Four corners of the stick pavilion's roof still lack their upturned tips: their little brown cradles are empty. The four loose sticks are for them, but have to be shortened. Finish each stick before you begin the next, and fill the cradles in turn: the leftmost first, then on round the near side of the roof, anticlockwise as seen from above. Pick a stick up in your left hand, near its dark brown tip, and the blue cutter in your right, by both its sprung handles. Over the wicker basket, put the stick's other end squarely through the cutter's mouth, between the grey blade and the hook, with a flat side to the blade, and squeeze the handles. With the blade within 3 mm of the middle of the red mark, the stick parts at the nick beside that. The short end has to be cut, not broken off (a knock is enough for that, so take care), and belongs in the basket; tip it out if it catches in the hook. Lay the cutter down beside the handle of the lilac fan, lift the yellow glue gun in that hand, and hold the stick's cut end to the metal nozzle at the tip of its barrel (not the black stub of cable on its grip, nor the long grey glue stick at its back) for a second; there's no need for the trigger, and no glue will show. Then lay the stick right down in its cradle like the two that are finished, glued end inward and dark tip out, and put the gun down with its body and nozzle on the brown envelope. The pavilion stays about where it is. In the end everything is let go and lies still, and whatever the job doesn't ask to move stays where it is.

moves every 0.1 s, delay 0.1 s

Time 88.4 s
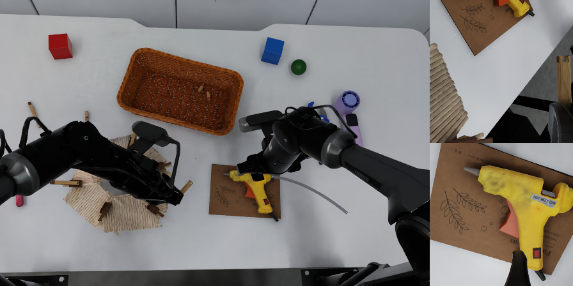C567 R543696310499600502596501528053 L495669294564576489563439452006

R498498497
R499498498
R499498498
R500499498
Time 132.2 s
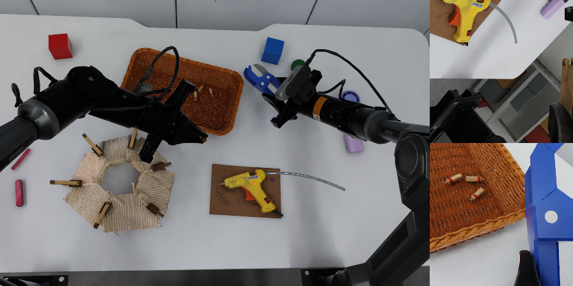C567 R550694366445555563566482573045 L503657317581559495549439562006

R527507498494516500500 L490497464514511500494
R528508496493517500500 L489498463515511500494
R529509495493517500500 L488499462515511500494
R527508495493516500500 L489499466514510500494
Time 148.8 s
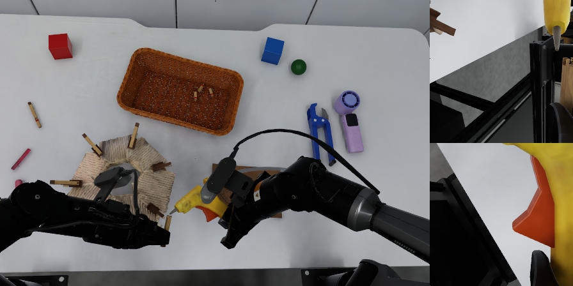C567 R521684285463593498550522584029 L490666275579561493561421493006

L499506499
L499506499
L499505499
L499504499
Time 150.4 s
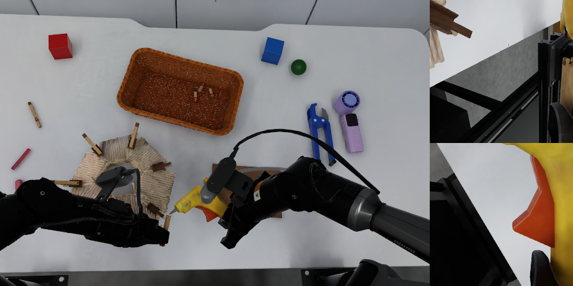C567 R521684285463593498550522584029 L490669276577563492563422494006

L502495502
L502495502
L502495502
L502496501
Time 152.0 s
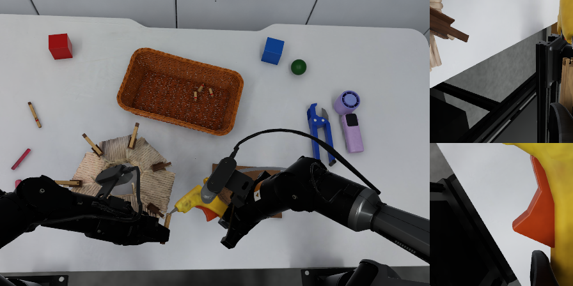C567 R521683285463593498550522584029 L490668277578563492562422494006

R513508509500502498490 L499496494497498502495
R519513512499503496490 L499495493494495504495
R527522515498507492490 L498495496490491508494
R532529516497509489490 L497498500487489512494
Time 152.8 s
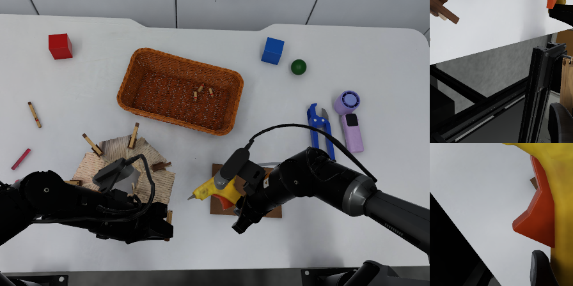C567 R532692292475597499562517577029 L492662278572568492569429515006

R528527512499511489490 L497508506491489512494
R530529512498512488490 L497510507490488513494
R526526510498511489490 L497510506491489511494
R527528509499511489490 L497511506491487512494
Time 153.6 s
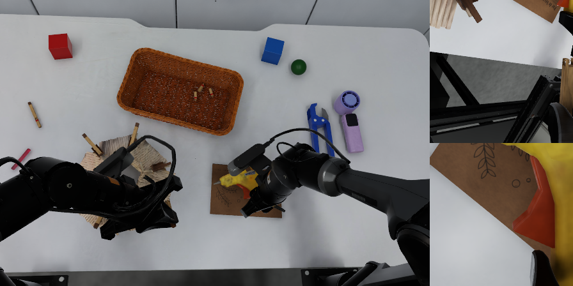C567 R545707299496600500579503562029 L492663283560580495573448545006

R513522501500504496490 L497516508492482515494
R509518499500503498490 L497518509492480516494
R507511498 L496520510494479516494
R506507498 L496521511495479516494
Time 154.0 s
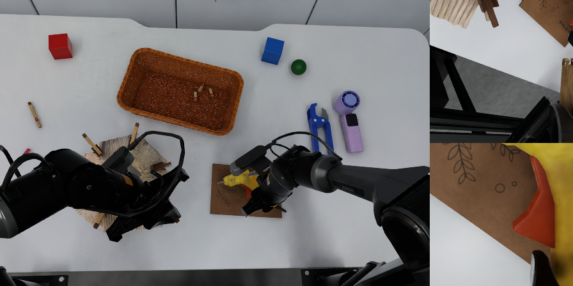C567 R546712300498600501580501560029 L493666286548588498568464564006

R506505497 L496523510496480515494
R506505497 L495522508497483513494
R506505497 L495519506498487511494
R506504497 L494517504499491510494
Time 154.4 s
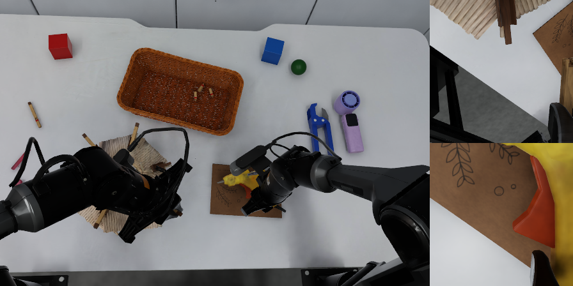C567 R547712300498600501580501559029 L493670289537593502558475578006

R505503497 L494516503499494509494
R503502498 L493516502499495508494
R502501499 L493515502499496507494
L493514501498498507494
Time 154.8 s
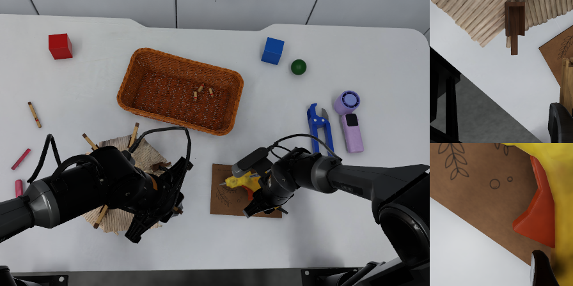C567 R548713299499600500581501559029 L493673290531595503554480582006

L493514500498499507494
L493512499499500505494
L493509500500500504494
L494508500500500503494
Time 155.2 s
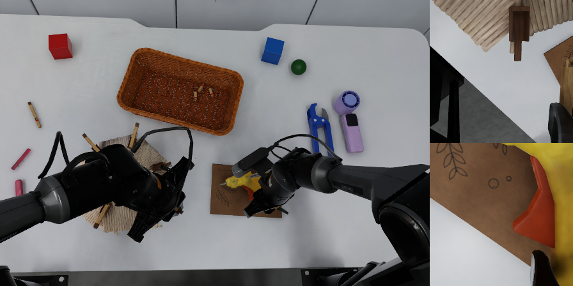C567 R548713299499600500581501559029 L493675290528596501554483582006

L494508500501500503494
L493507500501500503494
L494507500
L494507499
L495506498
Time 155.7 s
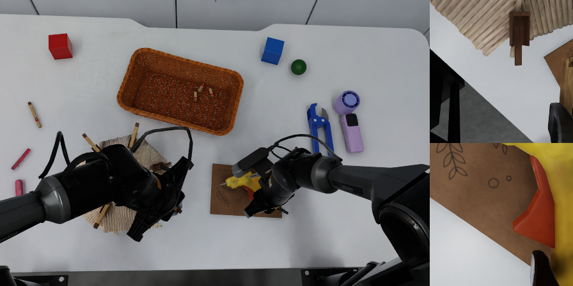C567 R548713299499600500581501559029 L492676290526596501555484582006

L497504498
L499502499
hold
hold
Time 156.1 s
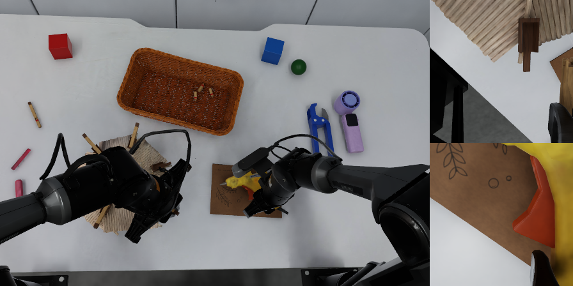C567 R548713299499600500581501559029 L491677290525597501555485582006

hold
L498503498499500502494
L495505497498501503494
L492509495497501506494
L490512494497502507494
L491511495497502507494
L493510497497501505494
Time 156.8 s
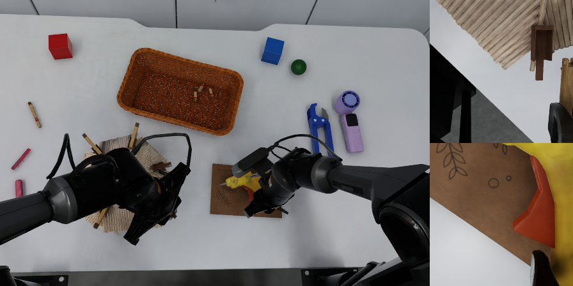C567 R548713299499600500581501559029 L489680288519598498557491582006

L496509499497501504494
L498509500497501504494
L498506500498500503494
L499504501498500502494
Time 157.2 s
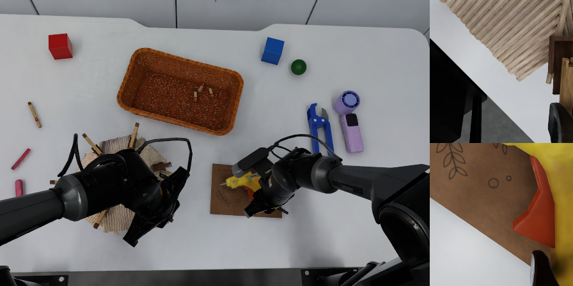C567 R548713299499600500581501559029 L488684287514599494557496582006

L500504502499500502494
L500505503499501502494
L500504504499500502494
L499502505
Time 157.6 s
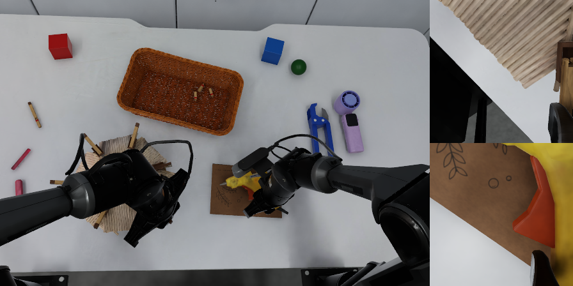C567 R548713299499600500581501559029 L488686287512599493558499582006

L498501505
L497500505
L498500505
L498500504
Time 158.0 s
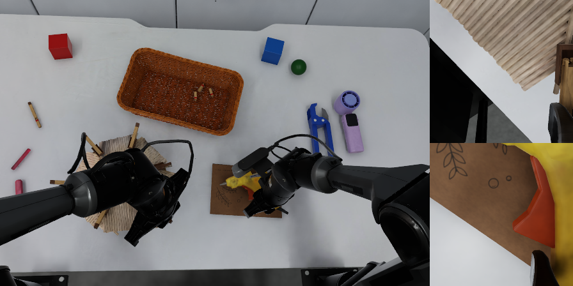C567 R548713299499600500581501559029 L487686288512599493558499582006

L498500503
L499500503
L499500503
L499500502
L499500502
hold
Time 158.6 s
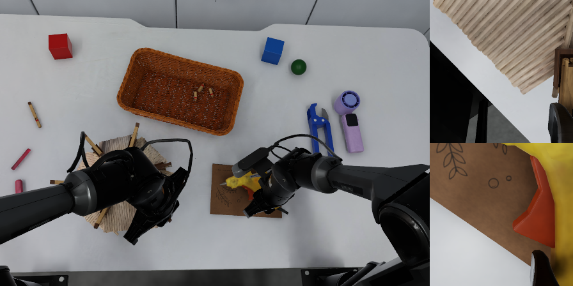C567 R548713299499600500581501559029 L487686288511599493558499582006

hold
hold
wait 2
L500500500499500500516
L500500500499500500516
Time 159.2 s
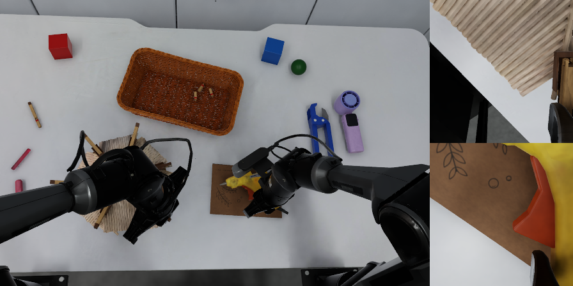C567 R548713299499600500581501559029 L487686289511599492558500582010

L501499500500500500512
L501498500
L501498500
hold
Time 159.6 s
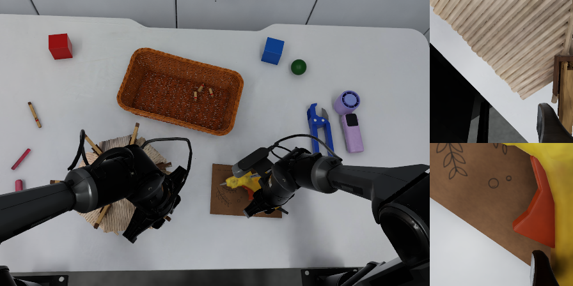C567 R548713299499600500581501559029 L487686289511599492558500582022

hold
R500502500 L501496500
R500504501 L500492500
R500506501 L502485499
R500508500 L503480499
R500509500 L503479498
R500508500 L502482497
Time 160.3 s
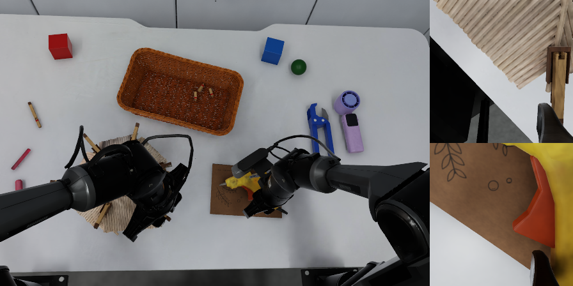C567 R548715299499600500581501559029 L487682289511599492558501582022

R500508501 L502485497
R500508501 L502487497
R500508500 L502488498
R500507500 L502489498
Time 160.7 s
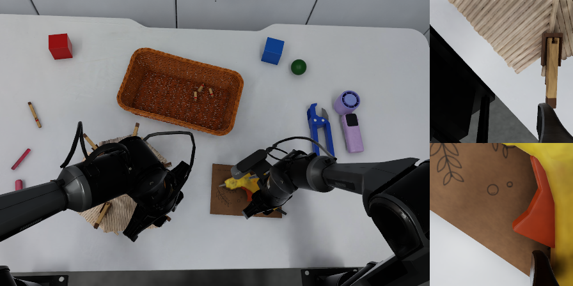C567 R548717299499600500581501559029 L488678288511599491558501582022

R500506500 L502491498
R500506500500500499490 L501493498
R500507500 L501495499
R500505500 L501497499
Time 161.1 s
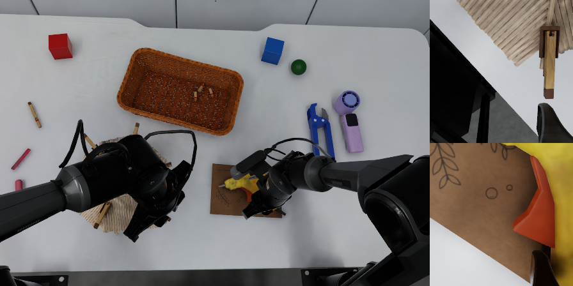C567 R548718299499600500581500559029 L488676288510599491558501582022

R500503500 L501497500
R500502499 L500497500
R500502499 L500497499
R500502499 L500498499
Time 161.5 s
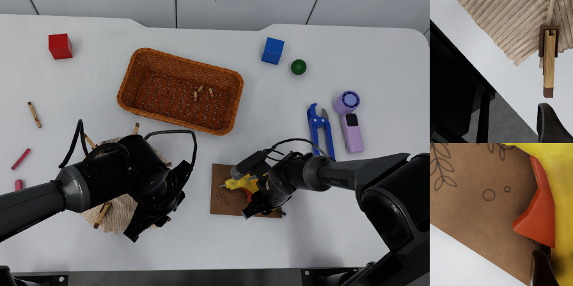C567 R548719299500600500581500559029 L489676288511599492558501582022

hold
hold
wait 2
R500500500499499500522 L499498505501501499500
R500500500499499500522 L498495511503501497500
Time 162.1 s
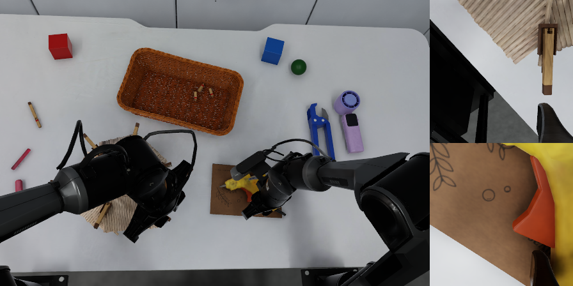C567 R548719299500600500581500559032 L489675288511599492558500582022

R500495500499500500517 L495489524507503495500
R500489500 L493485535510504493500
R500489501 L494487531509503494500
R500482503501501501500 L493487534510503494500
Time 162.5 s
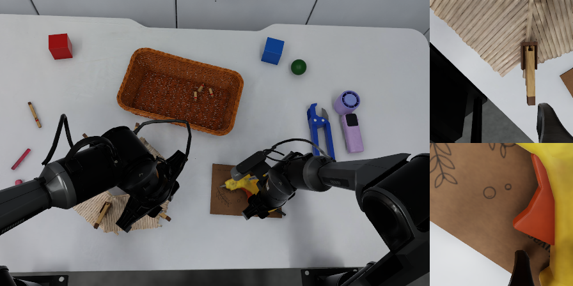C567 R548718299500600500581500559050 L485672295515599499559492580022

R500478504502501501500 L491487538512504494500
R501474505503501502500 L490485543513505494500
R501480504 L493488533511504496500
R502481507504502502500 L490491533510504497500
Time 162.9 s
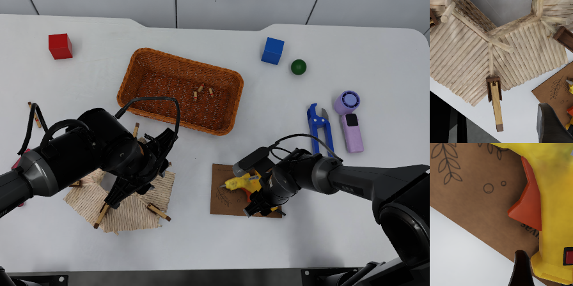C567 R548712300498600503581500559050 L481668305519598509562481576022

R504481510506504503500 L486492536511504498500
R506478513508505504500 L482491543512504499500
R506484508505504503500 L488492533510503499500
R509489509506504503500 L486495532509504500500
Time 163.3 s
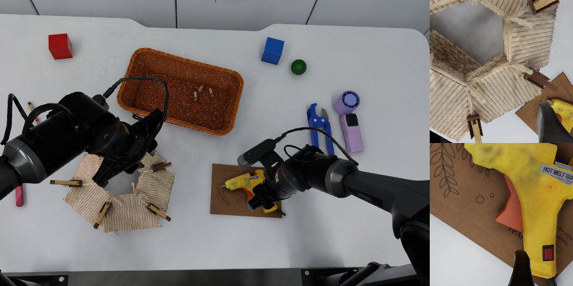C567 R548707304494599510583499556050 L477666314520597516564475573022

R511491511508504504500 L481499534509504502500
R512490516512505505500 L476500540510504503500
R508492514510503504500 L483501531508503502500
R509492516511504504500 L481505529507504503500
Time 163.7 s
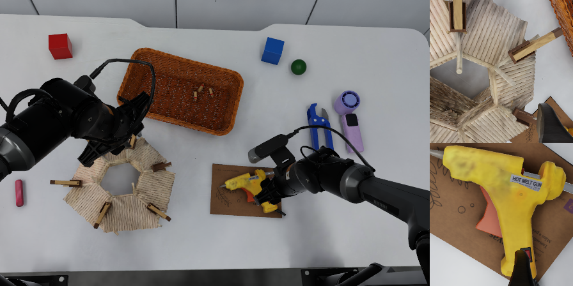C567 R552705308491598520586498551050 L469665324518595525567470568022

R511491517511505504500 L477508531506504504500
R514490520513506505500 L471510535506504506500
R510492516510504503500 L479508528505503505500
R511492517511504503505 L478509526505504505505
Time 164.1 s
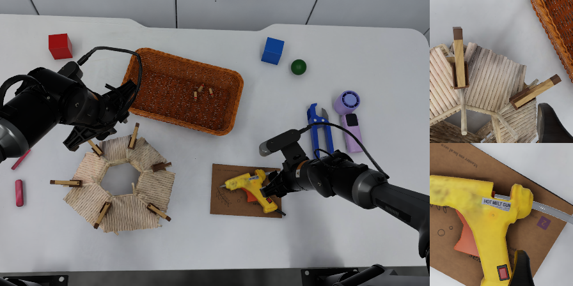C567 R555704313488594531589497546050 L461667331514595528570470565022

R514492518512505503505 L474512527504504505505
R518491521514507504500 L468514531504504506500
R513492516511505503500 L476511525503503505500
R514493516511505503500 L475513523503503505500
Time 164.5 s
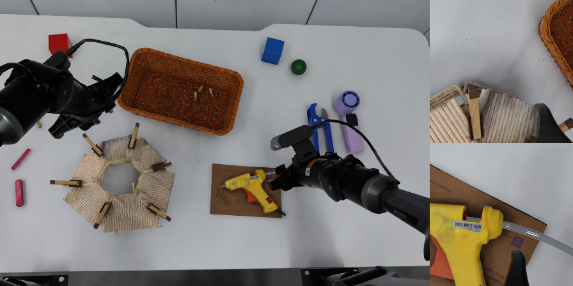C567 R558703318487590540591495541054 L453670337510595530574473562026

R518493517512506503500 L472516523502504506500
R522493520514508503500 L466519525502504507500
R516494516511505502500 L474514520502503506500
R518496515510505502505 L474515519501504505500
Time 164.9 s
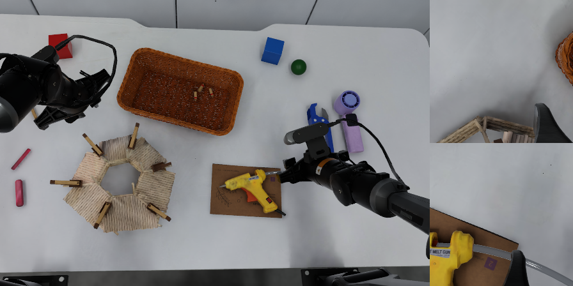C567 R564701324487583554594494533054 L443675343504595530577478560026

R522500515510507502505 L470518519501504506500
R526501516511509503500 L465522521500504506500
R519500513509506502500 L474517517501503505500
R522502512509507502500 L473518515500503505500
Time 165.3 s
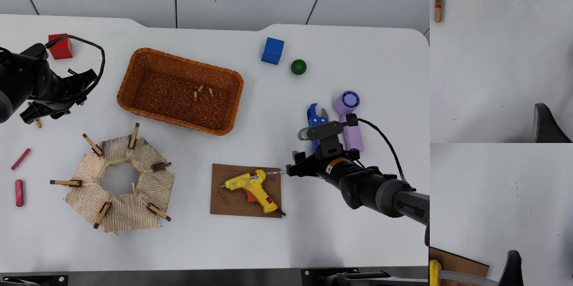C567 R570702328489578561597494525059 L435680346500596529580483557026

R526505511509508503500 L470521515500504505500
R531507512510509503500 L465525516499505506500
R522504510508506502500 L472520513499503504500
R520504508507506502505 L473520512499503504500
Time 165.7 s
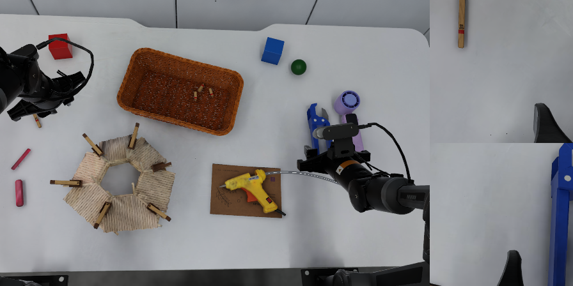C567 R579705333493571570599496514059 L425687349495597526583489555026

R521506506507507502505 L470523512499504504500
R524508505507508503500 L467526512498504505500
R518505504506505502500 L472521510499503504500
R513502503504503501500 L476518508499503503500
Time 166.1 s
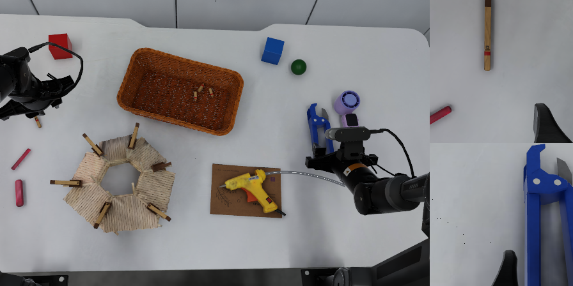C567 R585708335496567574600499506063 L416694351492597522585495553026

R509502502503502501500 L479516508500503502500
R507502501 L480516507500503502500
R506501501502502500500 L482514507500502502500
R505500501 L485512506500502502500
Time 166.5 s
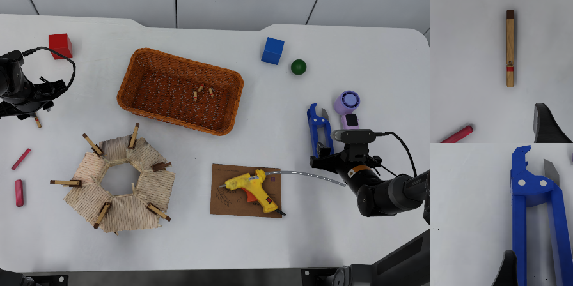C567 R587709335497565576600500504063 L411699351491597521586497551026

R505500501 L488510506
R505500501 L489509506
R504500501 L489509505500501501500
R504499501 L489509505
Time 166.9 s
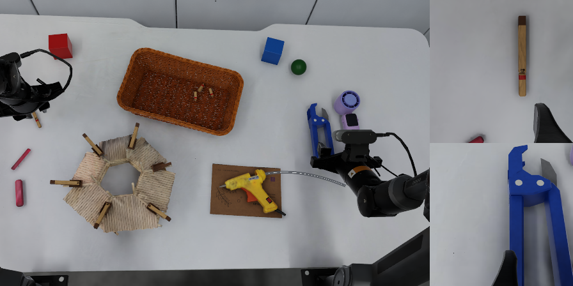C567 R588709335497565576600501504063 L409700352490598520587499550026

R503499501 L489509505500501501500
R503498501 L491508504
R503498501 L493506504
R503499501 L495504504
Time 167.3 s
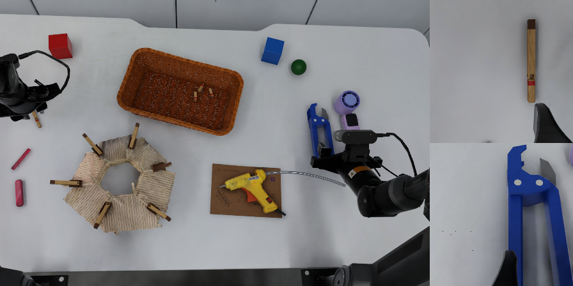C567 R588709335497565576600500503063 L407702352490598519587500550026

R502499501 L495503504
L495503504
L497503503
L498502502
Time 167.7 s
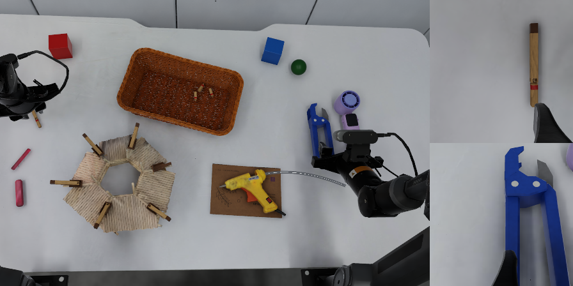C567 R588709335498565576600500503063 L406703353490598519587500549026

hold
hold
hold
hold
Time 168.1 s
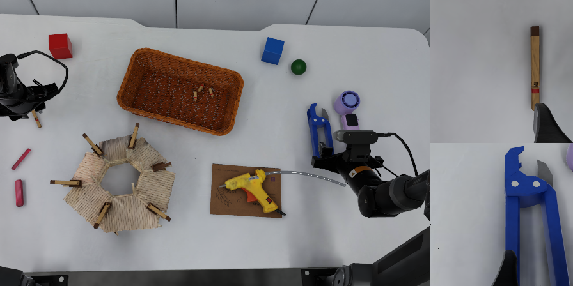C567 R588709335498565576600500503063 L405703353490597520587499549026

hold
R498503506501501501500 L498503504
R496507512 L494506508
R494513521 L488512517
R492515526 L485516521
R493514523 L487515519
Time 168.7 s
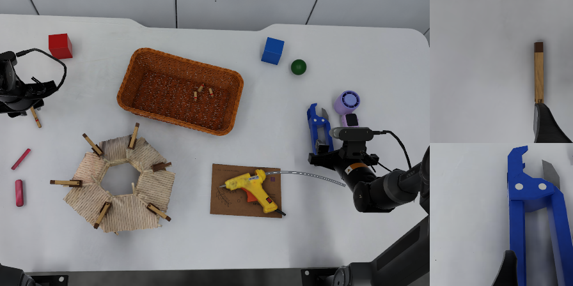C567 R587713340498565576600501502063 L402707358489597520588500548026

R495513518500501500500 L490515514
R497513514 L493513511
R498512511 L494512508499498499500
R498510510 L496510506
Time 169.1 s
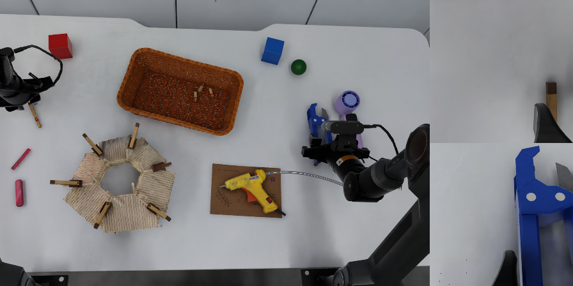C567 R586718345498565576600501501063 L398711363488597521588500548026

R498507508 L498510503
R498505507 L500509501
R498503506 L501509500
R498503505 L501508500
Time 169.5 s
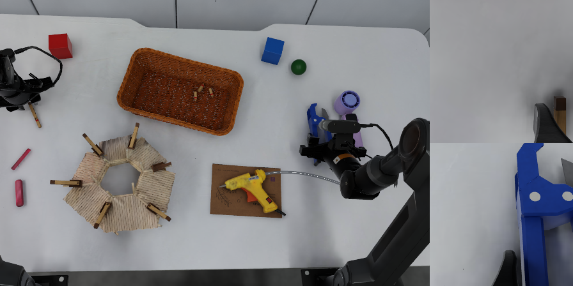C567 R586720346498565576600501501063 L397715364488597519588501548026

R498502504 L500507501
R498500503 L500506502
R498499503 L500504501
R498499503
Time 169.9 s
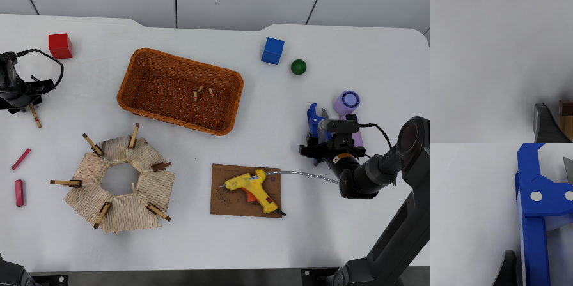C567 R586721347498565576600501501063 L397717364489597519588501548026

R498499503
R498499502
hold
hold
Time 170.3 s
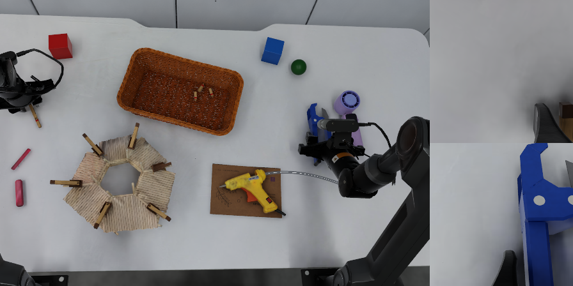C567 R585721347498565576600501502063 L397717364489597520588500548026

hold
hold
R500500500501500500480 L501501500500499499474
R500500500501500500480 L501500500500499500474
R500500500500500500490 L501501499499499500488
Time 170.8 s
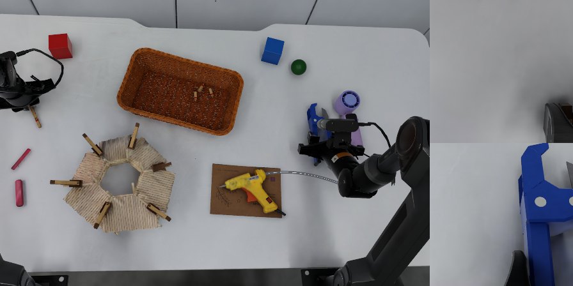C567 R585721348498564577600501502045 L397717364489597520587500549006

L501500499499500500495
L501500499499500500495
L501500499499501500495
R500494498 L501494498
R500488496 L501488498
